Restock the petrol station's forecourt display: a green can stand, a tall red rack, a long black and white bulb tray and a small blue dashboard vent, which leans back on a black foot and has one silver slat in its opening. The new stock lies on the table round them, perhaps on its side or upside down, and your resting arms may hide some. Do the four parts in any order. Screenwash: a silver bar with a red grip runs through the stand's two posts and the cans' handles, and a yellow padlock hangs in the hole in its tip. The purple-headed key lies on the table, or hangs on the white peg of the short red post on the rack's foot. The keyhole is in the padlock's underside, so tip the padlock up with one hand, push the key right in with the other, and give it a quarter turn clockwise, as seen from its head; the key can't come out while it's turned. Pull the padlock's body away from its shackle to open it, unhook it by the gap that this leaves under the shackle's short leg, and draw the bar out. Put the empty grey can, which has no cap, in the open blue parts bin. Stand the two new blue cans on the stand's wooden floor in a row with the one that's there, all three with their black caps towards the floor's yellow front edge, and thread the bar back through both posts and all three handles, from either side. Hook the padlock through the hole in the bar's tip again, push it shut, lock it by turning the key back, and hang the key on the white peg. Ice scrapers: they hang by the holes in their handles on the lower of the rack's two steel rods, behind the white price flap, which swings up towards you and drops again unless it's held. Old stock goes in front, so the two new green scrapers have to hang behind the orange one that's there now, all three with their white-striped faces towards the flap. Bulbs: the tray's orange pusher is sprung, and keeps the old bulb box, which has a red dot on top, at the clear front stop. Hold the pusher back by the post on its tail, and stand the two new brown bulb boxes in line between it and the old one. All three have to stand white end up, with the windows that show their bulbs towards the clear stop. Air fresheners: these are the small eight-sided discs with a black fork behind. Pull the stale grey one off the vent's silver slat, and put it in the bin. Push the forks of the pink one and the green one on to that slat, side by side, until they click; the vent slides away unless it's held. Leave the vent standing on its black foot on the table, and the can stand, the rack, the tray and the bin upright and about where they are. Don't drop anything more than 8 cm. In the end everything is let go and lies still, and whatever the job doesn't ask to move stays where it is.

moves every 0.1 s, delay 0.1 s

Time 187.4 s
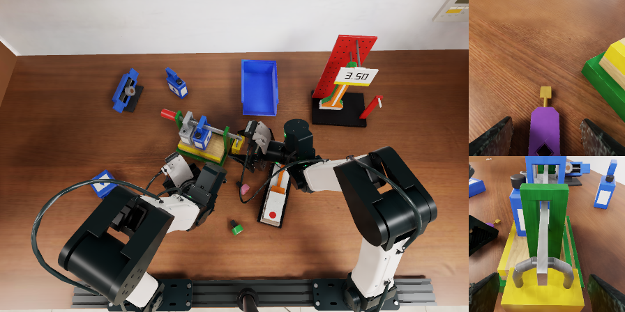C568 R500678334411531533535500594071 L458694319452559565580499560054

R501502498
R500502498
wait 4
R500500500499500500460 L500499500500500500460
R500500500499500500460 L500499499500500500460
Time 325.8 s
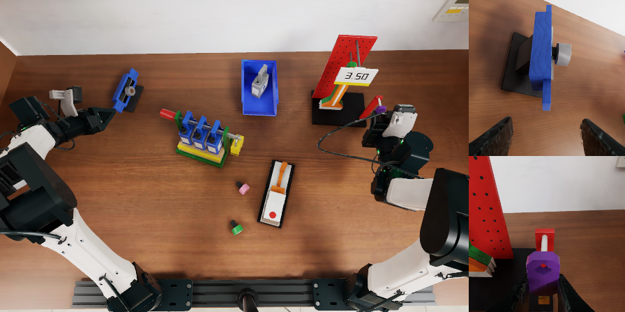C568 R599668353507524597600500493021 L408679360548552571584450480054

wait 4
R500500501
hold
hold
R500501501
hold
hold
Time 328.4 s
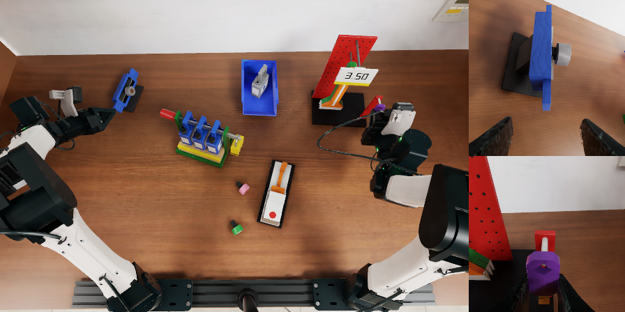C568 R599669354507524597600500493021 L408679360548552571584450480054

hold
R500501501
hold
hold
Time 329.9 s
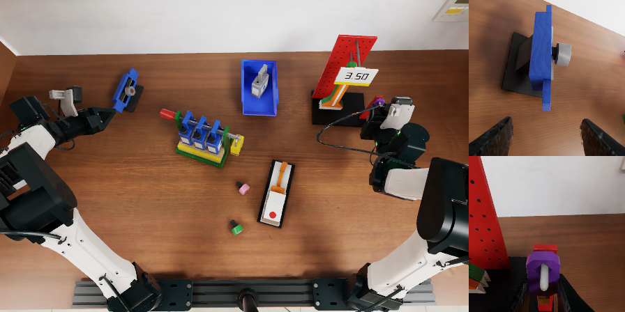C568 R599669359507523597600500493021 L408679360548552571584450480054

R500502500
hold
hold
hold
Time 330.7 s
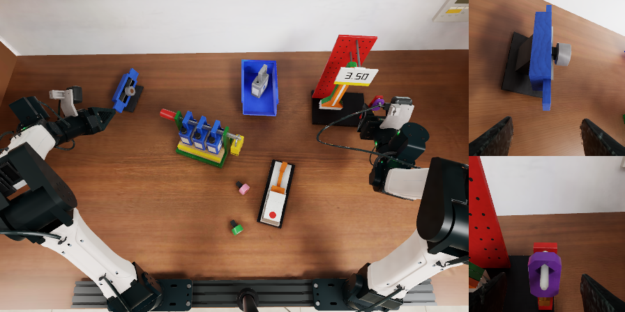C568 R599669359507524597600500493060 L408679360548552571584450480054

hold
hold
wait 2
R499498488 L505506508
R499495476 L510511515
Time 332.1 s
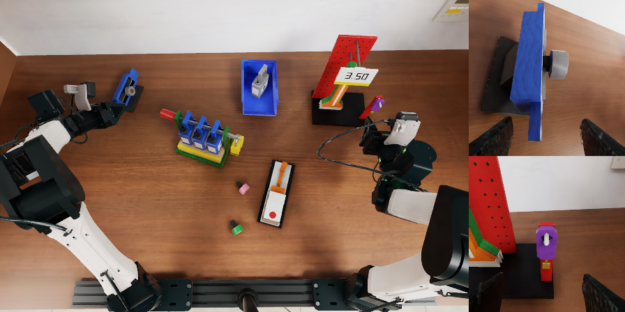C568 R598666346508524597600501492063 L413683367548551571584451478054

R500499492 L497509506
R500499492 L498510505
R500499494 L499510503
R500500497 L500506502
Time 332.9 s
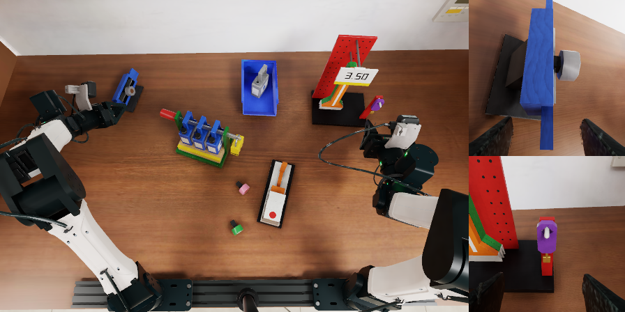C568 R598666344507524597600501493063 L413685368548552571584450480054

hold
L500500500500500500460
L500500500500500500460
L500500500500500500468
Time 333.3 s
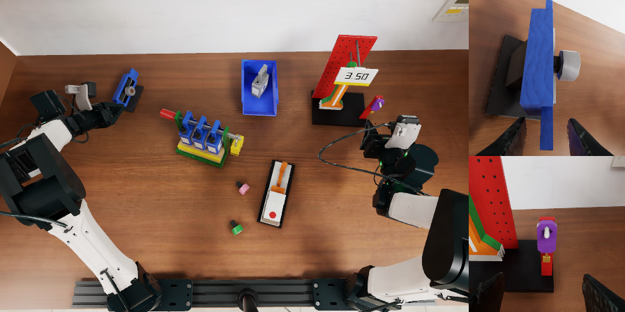C568 R598666344507524597600500493063 L413685368548552571584450480024

L500500500500500500485
L500500500500500500493
L500500500500500500493
L500500500500500500493
R472499488498493500500 L503480487501501500493
R444498476497486499500 L505459474
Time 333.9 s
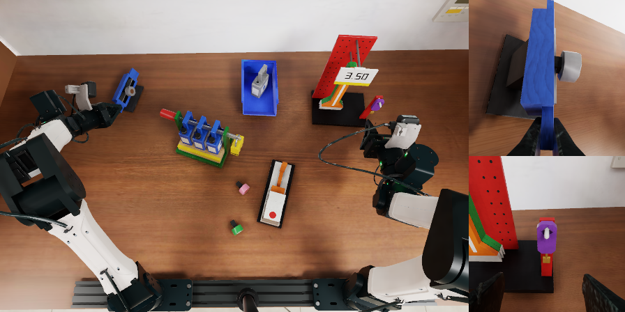C568 R598666344507524597600500493063 L413685368548552571584450480008

R429497468497483499500 L514459450502503500493
R428499467497483498500 L518462434505505501493
R431503465496484499500 L520472425506506501493
R432505465496484499500 L525480422505508500493
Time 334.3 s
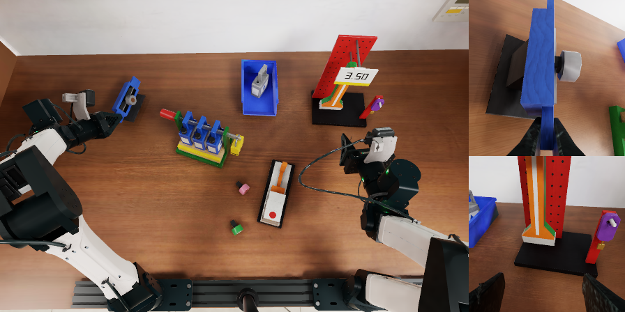C568 R576664332489526596599499512063 L417679354549554568583448481008

R434506465496485499500 L530483423506509500493
R436508465495486500500 L532482425508509501493
R437509465495488500500 L534481427509510501493
R438509465495489500500 L536483428509510501493
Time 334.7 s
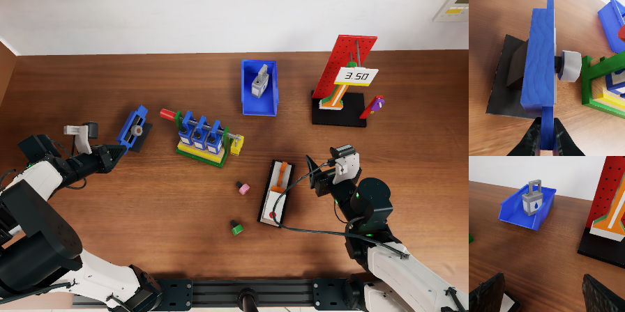C568 R551664320467529590594498535063 L426677328554555564581446479008

R439512467494490499500 L539485431510511501493
R440514469493491499500 L541487432511511502493
R439511470494491500500 L541491433511512503493
R437506472496492501500 L540494434510513504493
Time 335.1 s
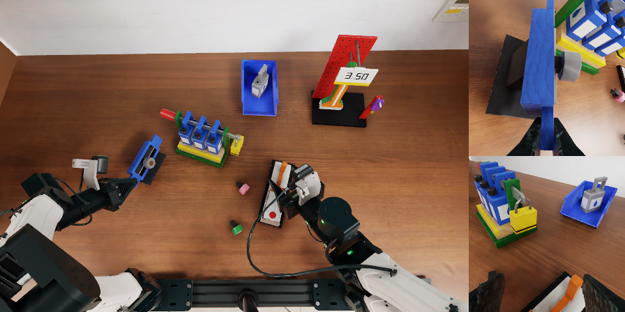C568 R527667306449533579584498555063 L438675304560555559578443473008

R435502474498492502500 L544498439511517504493
R432501475498492502500 L548503443512519505493
R433508472497491501500 L555512470513521505493
R432511470497490501500 L559519495513521504493
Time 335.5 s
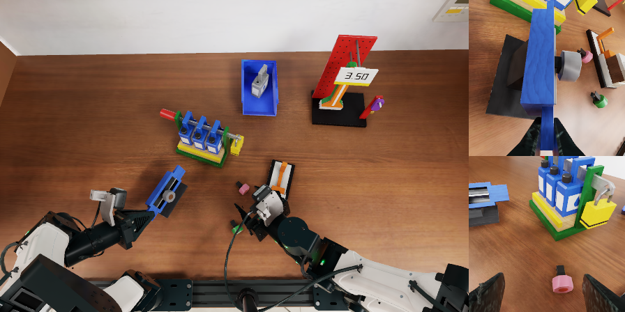C568 R505671293436537568573499569063 L452676284569553550572443460008

R434514476497490501500 L545521503507513499493
R436515481496491501500 L531518496497502489493
R459514496497496500500 L514515496494497490493
R480511507499500499500 L506512498497498494493
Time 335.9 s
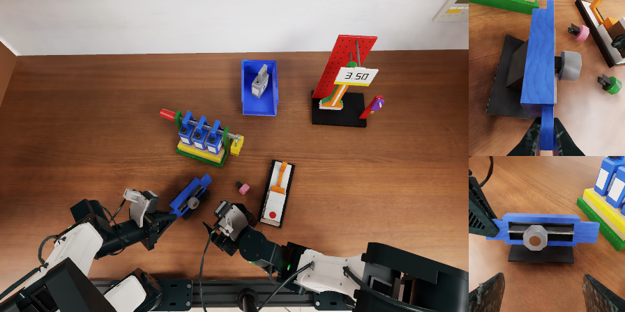C568 R486677285428540558563500578063 L463684285573554543568454443008

R491506508 L505506497498499496493
R492503505 L505505494498499498493
R491499504 L504504493
R491499504 L504504493
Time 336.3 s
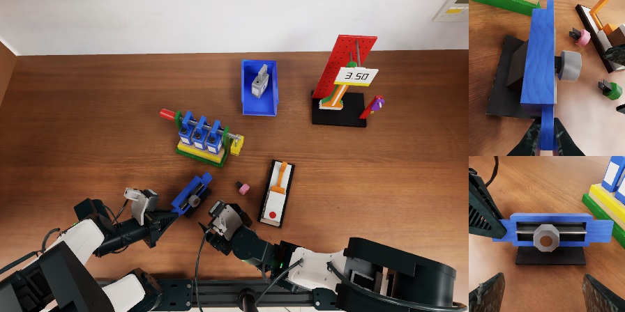C568 R485679286429541557563500578063 L463685287574551544567450445008

R491499504 L504504492
R491499504 L504504492
R494500503 L504504492
R497501501 L504504493
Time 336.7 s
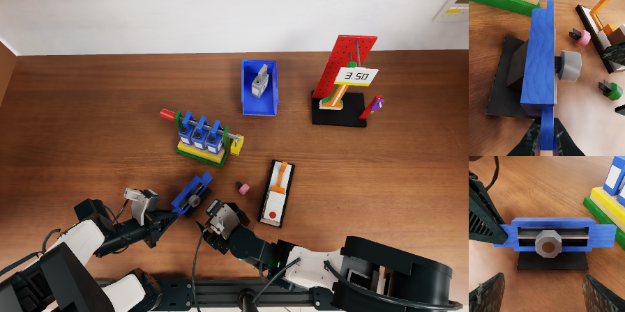C568 R483678286429540557563500578063 L463685287574551544567450445008

R498501501 L503504494
L501504495
L501504496
L501503497
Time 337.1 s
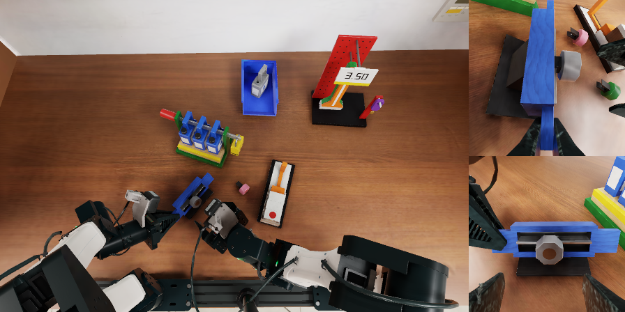C568 R482679287429540557563500578063 L464685286574550544567450445008

L501503497
R494503508500499500484 L501503497
R487505515501499499484 L501503497
R484506517502499499492 L500503497
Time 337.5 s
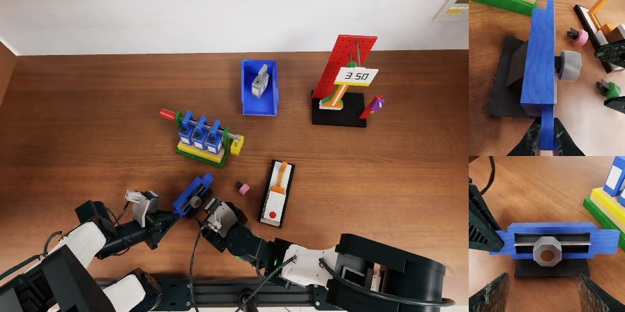C568 R481679289429540558564500577051 L464685286574550544567450445008

R484504513502498500500 L500503497
R486505510 L501503497
R487505509 L500503497
R491503504 L500503497
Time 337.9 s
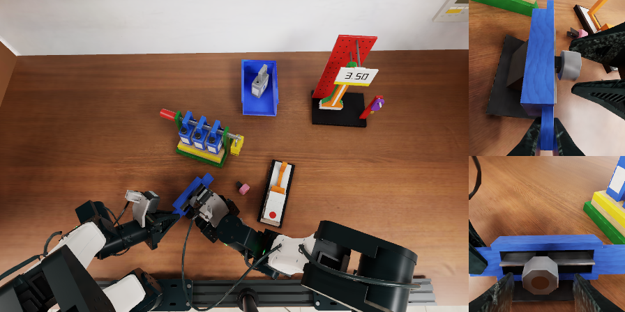C568 R476682294430540559564500577047 L464685286574550544567450445008

R495501501 L500503497
R498499499 L500503497
L500503497
L501503497
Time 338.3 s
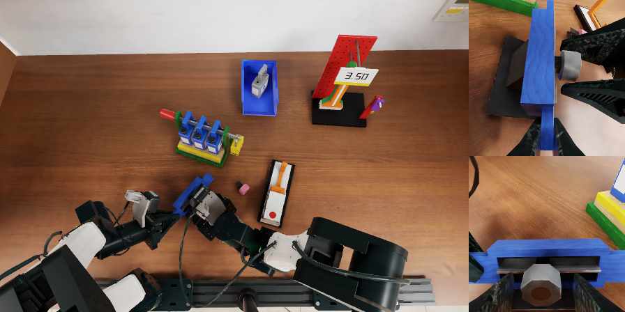C568 R475682294429540558563500577047 L464685286574550544567450444008

L501503498
L500503497
L500503497
L500503497
L500503497
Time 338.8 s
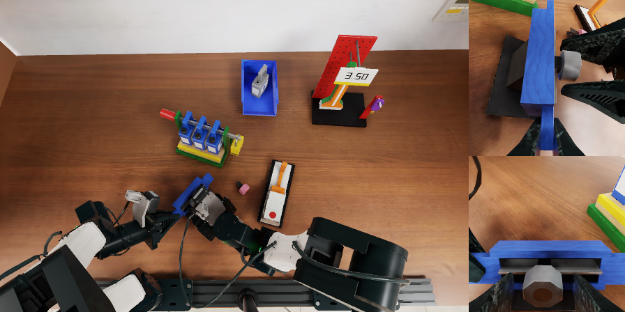C568 R475682294429540558563499578047 L464685286574550544567450444008

R500500500500500500468 L500503497
R500500500500500500468 L501503498
R500500500500500500485 L501503498
R500500500500500500488 L500503497
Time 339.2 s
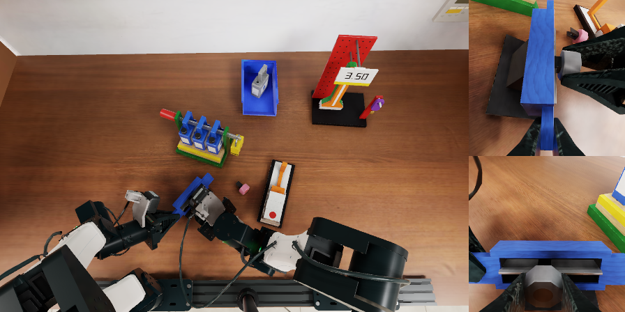C568 R475682294429540558562499578027 L464685286574550544567450444008

R500500500500500500489 L500503497
R500500500500500500489 L500503497
R507498494 L500503497
R514495487500500498490 L500503497
R518493483 L500503498
R521491482499501499490 L500503498
R524489479 L500503498
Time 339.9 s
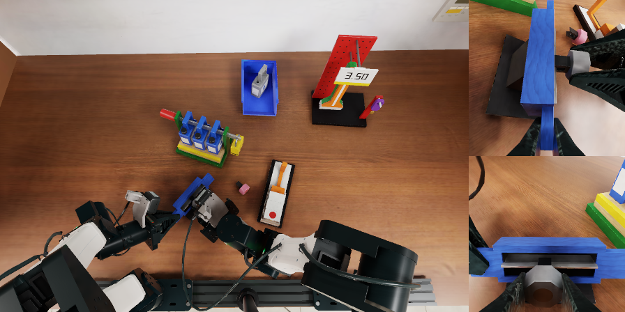C568 R477681292428540557562498579027 L464685286575550544566450444008

R529488478 L500503498
R533472495498507500490 L499503498
R534457513496512502490 L499503498
R531444532495516503490 L499503498
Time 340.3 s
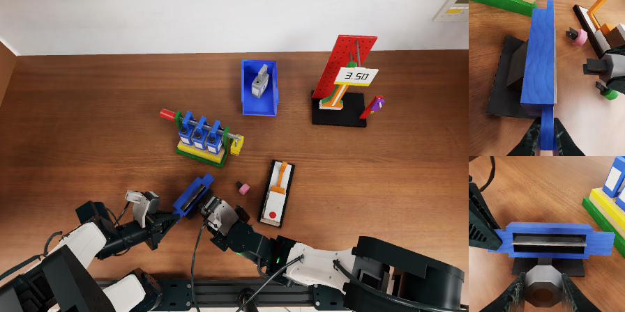C568 R484676288431544557562497578027 L464685286575550544566450444008

R528439548493519504490 L500503498
R523444558492521503490 L500503498
R523453561490521502490 L500503498
R526466564489522501490 L500503498
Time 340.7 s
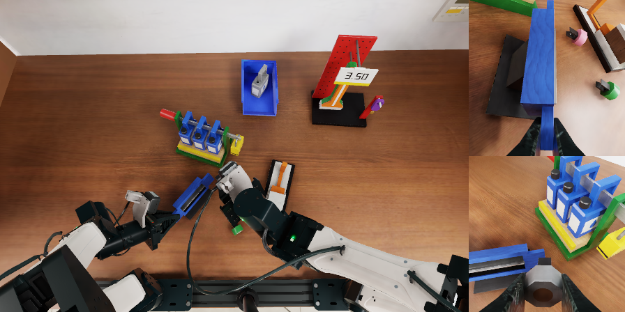C568 R495661304447553566577499563027 L464685286575550544566450444008

R527474567489523501490 L500503498
R530489568489524499490 L499503498
R532498569490526498490 L499503498
R532510568490525498490 L500503498
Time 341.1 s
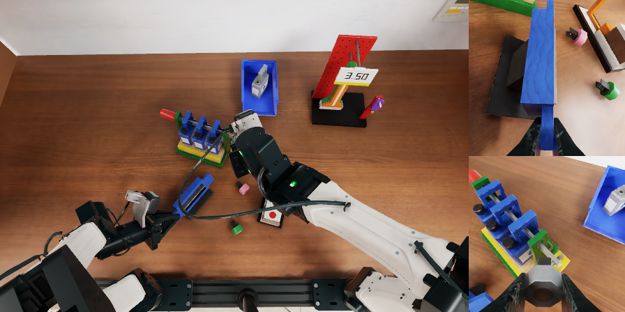C568 R505654328467563570591502541027 L464685286575550544566450444008

R532519566491525498490 L500503498
R532530562491525497490 L500503498
R531537559492524497490 L500503498
R528540552493521497490 L499503498
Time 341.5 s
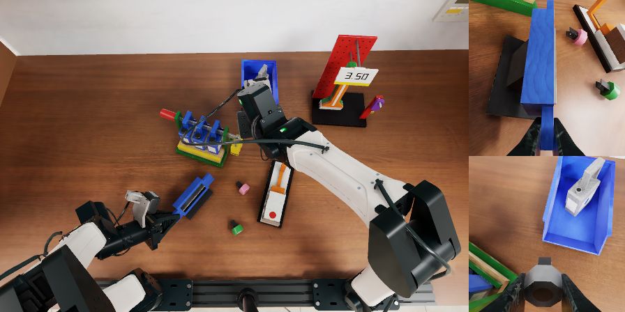C568 R514663351486573567598502518027 L464685286575550544566450444008

R526541546494519497490 L499503498
R515529531497512499490 L500503498
R505518520501506500490 L500503498
R500505509502503501490 L500503498
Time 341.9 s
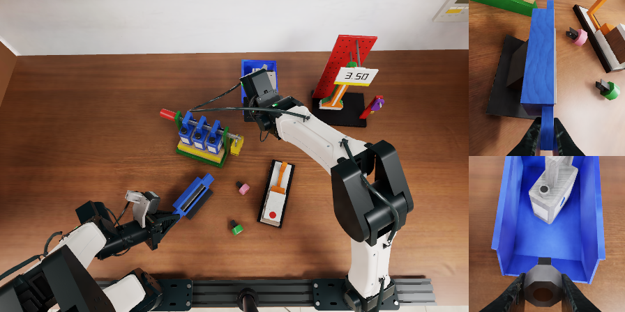C568 R520677364498578563600500503027 L464685286575550544566450444008

R500497506502502501490 L500503498
R501496503 L499503498
R501497503 L499503498
R502498502 L500503498
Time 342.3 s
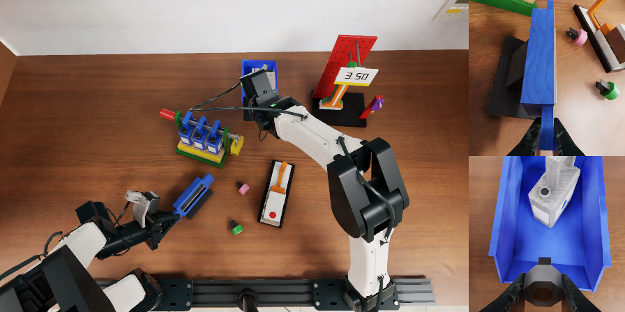C568 R519678366498577563600500503027 L464685286575550544566450444008

R502498502 L500503498
R502499501 L500503498
R502499501 L499503498
R502500501 L499503498
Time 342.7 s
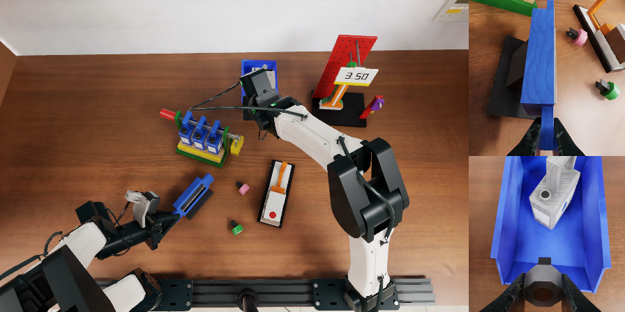C568 R519677366498577564600501503027 L464685286575550544566450444008

R502500500 L500503498
R502501500 L500503498
R502501500 L500503498
R502501500 L499503498
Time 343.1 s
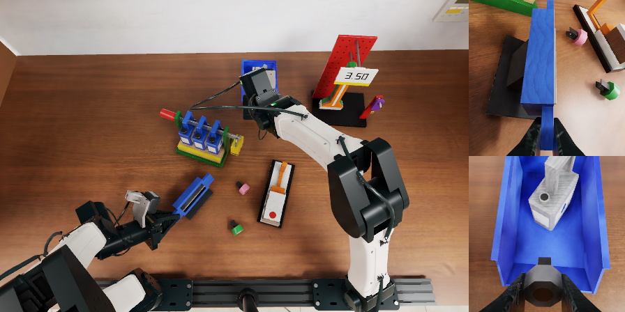C568 R519677367498577564600501502027 L464685286575550544566450444008

L499503498
L500503498
L500503498
L500503498
R500508503 L500503498
R500516506 L499503498
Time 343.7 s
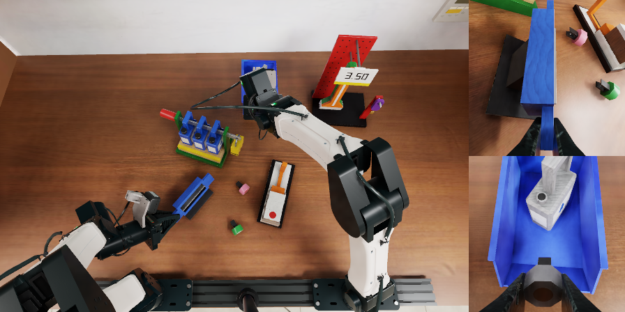C568 R519677367499577564600501501027 L464685286575550544566450444008

R501523509 L499503498
R501524511 L500503498
R500520510501500500490 L500503498
R499515510502500500490 L500503498
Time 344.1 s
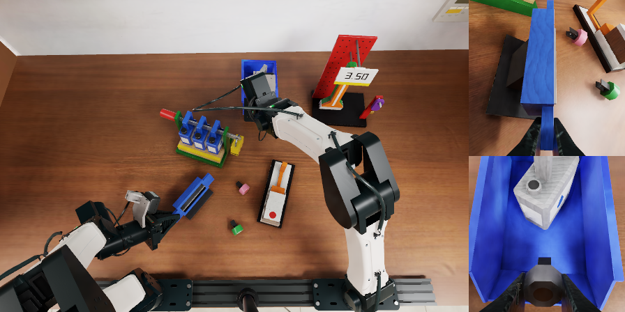C568 R520685369500578563600500500027 L464685286575550544566450444008

R498507507 L500503498
R499501504 L500503498
R499497503 L499503498
R499496503 L499503498
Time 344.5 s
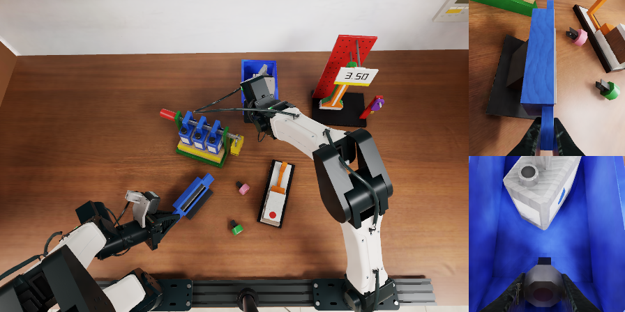C568 R520689370500577563600500499027 L464685286575550544566450444008

R499496503 L500503498
R499496503 L500503498
R499497502 L500503498
R499498501 L499503498
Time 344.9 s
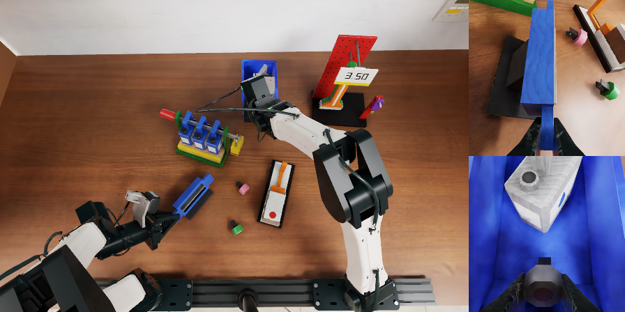C568 R520689371500577564600500499027 L464685286575550544566450444008

L499503498
L500503498
L500503498
R500499500500500500515 L500503498
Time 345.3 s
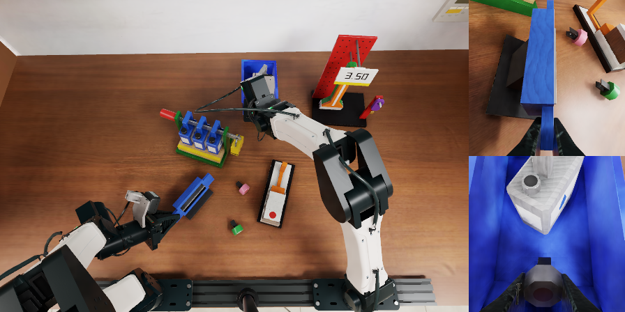C568 R520688371500576564600500500027 L464685286575550544566450444008

R500499500500500500515 L500503498
R500499500500500500510 L499503498
L499503498
L500503498
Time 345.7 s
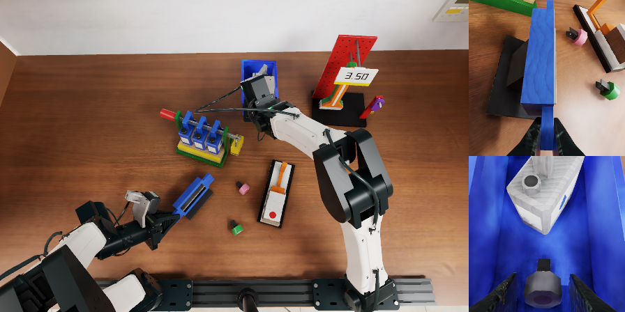C568 R520688371500576564600500500040 L464685286575550544566450444008

L500503498
R498481487 L500503498
R496463474 L499503498
R495449465499499500500 L499503498
R494439463 L500503498
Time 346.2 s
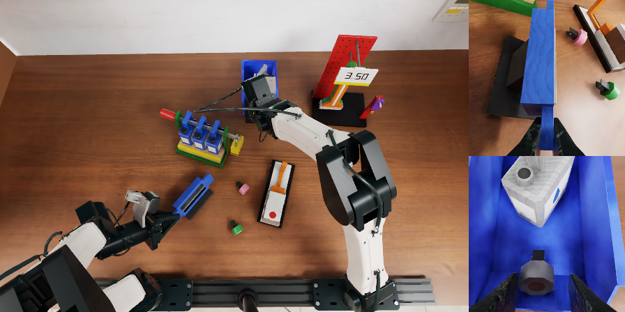C568 R522685368502578562600498500040 L464685286575550544566450444008

R488444451500494502518 L500503498
R486456436496489501518 L500503498
R485465425493486500509 L500503498
R483467422493485501500 L499503498
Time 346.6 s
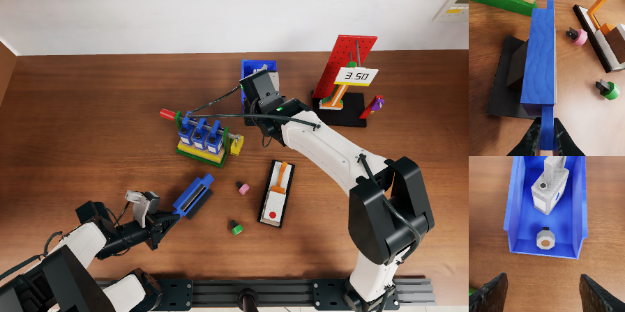C568 R520666354498578562600498506058 L464685286575550544566450444008

R483474419493484501500 L499503498
R484481417493484501500 L500503498
R485495414492484501500 L500503498
R486504412491485500500 L500503498
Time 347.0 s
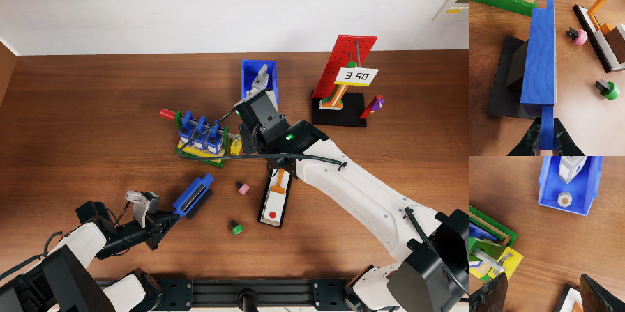C568 R516655330490581558598497521058 L464685286575550544566450444008

R488515413491486499500 L499503498
R490522415492487499500 L499503498
R491531420493488500500 L500503498
R493537425494489500500 L500503498
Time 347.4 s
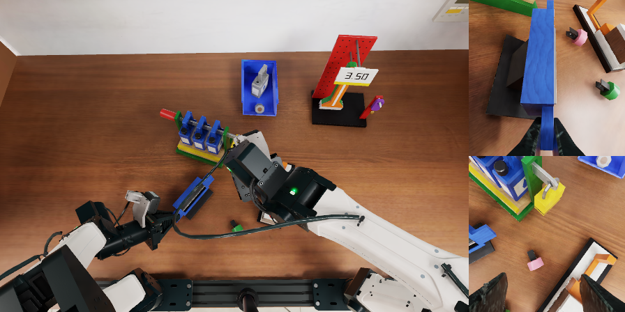C568 R511657304482584550592497539058 L464685286575550544566450444008

R494545430494491500500 L500503498
R496549433495492499500 L499503498
R500556443494494497500 L499503498
R502560453495496496500 L500503498
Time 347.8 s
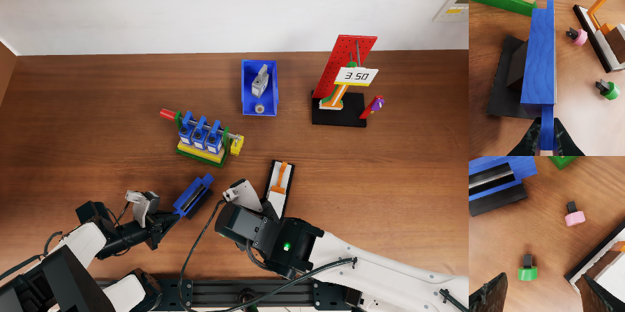C568 R506670281475587543585499553058 L464685286575550544566450444008

R501545477496499498500 L500503498
R501532493497501498500 L500503498
R503517499498502499500 L500503498
R506513497497502498500 L499503498
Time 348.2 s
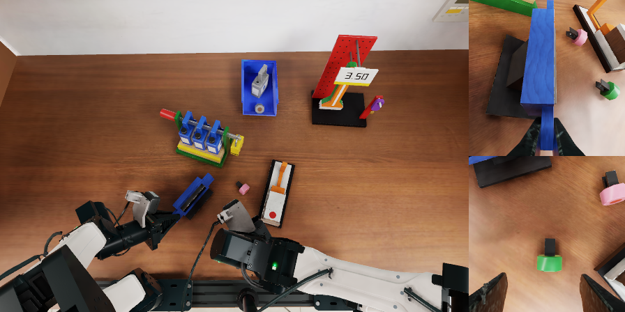C568 R503680275472587541583501556058 L464685286575550544566450444008

R509512496497502497500 L499503498
R508511496497501498500 L500503498
R508510496497501498500 L500503498
R508510496497501498500 L500503498
R508510495498501498500 L500503498
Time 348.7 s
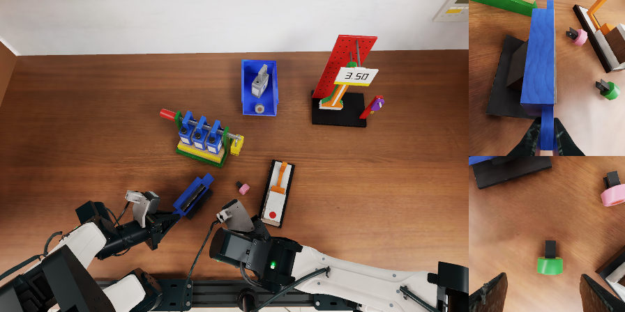C568 R503681275472587541583500556058 L464685286575550544566450444008

R506508495 L499503498
R503505497 L499503498
R500502498 L500503498
R499501498 L500503498
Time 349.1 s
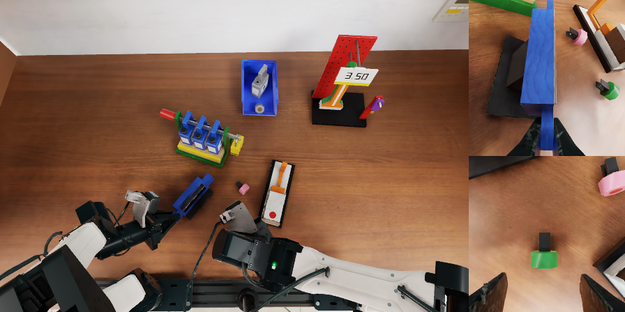C568 R505683275474588540584500555058 L464685286575550544566450444008

L500503498
L499503498
R498510502 L499503498
R496520506 L500503498
R498524506 L500503498
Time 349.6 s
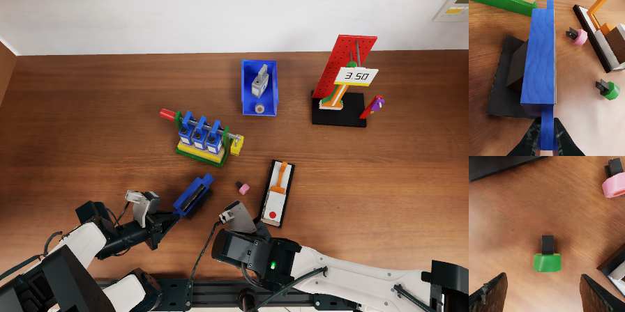C568 R503685275473588540584501555058 L464685286575550544566450444008

R501522506 L500503498
R500517507 L500503498
R499516506 L499503498
R501511504 L499503498
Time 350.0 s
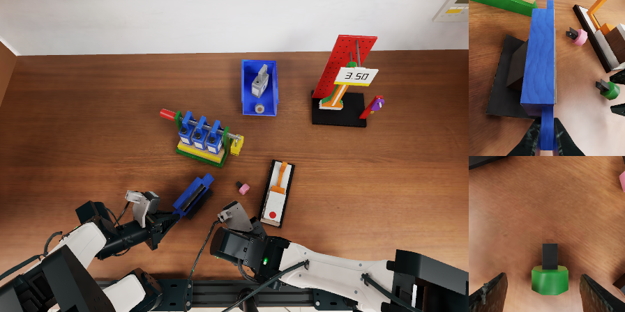C568 R502692276473588540584502554058 L464685286575550544566450444008

R503505503 L500503498
R502500503 L500503498
R501499503 L500503498
R500499503 L499503498
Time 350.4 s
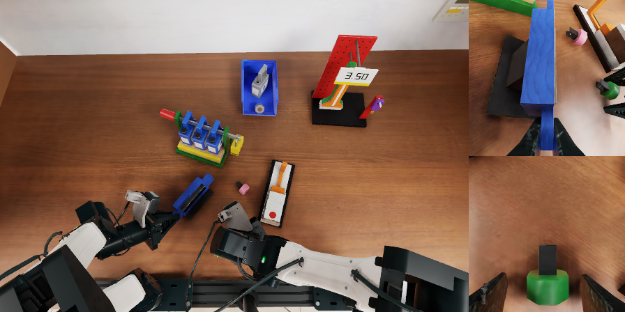C568 R502694277474588539584501554058 L464685286575550544566450444008

R500499503 L499503498
R500499502 L500503498
L500503498
L500503498
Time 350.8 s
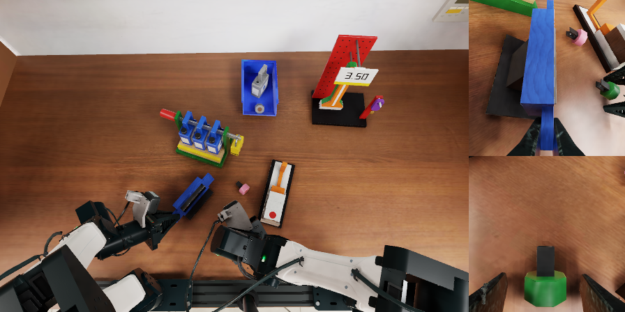C568 R503694277474588539584500555058 L464685286575550544566450444008

L499503498
R499499501500501500460 L499503498
R499499501500501500460 L500503498
R499499501500501500477 L500503498
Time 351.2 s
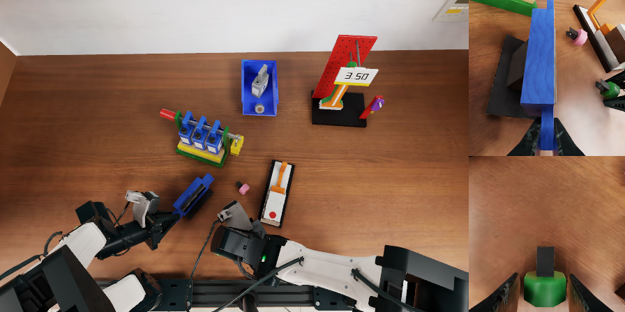C568 R503694277474588539583500555033 L464685286575550544566450444008

R499499501500501500488 L500503498
R499499501500501500488 L499503498
R499499501500501500488 L499503498
R494473504499500501490 L500503498
R488447507499498502490 L500503498
